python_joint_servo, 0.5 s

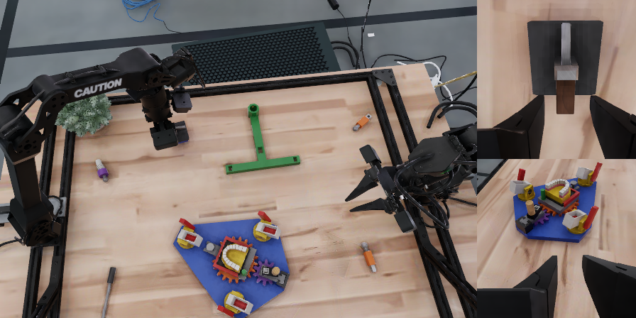R joints 15 24 24 -32 1 1, -48 -237 167, -18 82 -55, 98 21 0, 19. L joints 39 114 87 -64 -1 28, 227 166 71, 1 4 -100, -98 -18 -2, 32. Camera -247 8 884, 41 -3 -91, -10 -99 -2
right.servo_j([0.256, 0.419, 0.415, -0.567, 0.018, 0.009])
right.gripper.move(0.019)
left.servo_j([0.678, 1.983, 1.523, -1.110, -0.013, 0.483])
left.gripper.move(0.032)

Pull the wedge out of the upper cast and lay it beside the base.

right.gripper.move(0.018)
left.servo_j([0.677, 1.998, 1.501, -1.080, -0.017, 0.482])
left.gripper.move(0.030)
